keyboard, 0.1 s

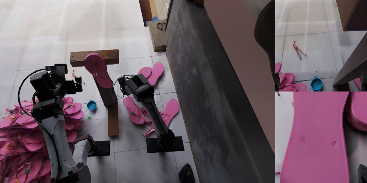R -17 1036 583, 31 72 62, 90 -2 -43, 98. L -321 595 371, -4 54 84, 100 1 4, 98. Camera 1089, 0 89 46, 100 0 0

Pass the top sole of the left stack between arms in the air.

-
